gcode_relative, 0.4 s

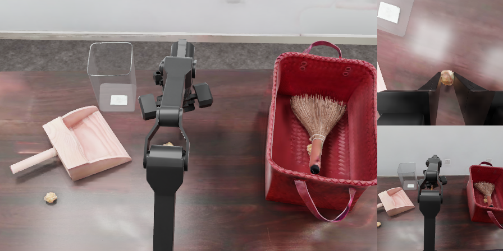R 456 -166 63, 27 4 -96, -2 -100 -4, 15. Camera -287 37 1074, 55 -18 -81, -31 -95 0

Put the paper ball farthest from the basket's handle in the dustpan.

G91 G1 X-40.1 Y46.1 Z52.0 A4.2 B-2.3 C5.4 S0.0
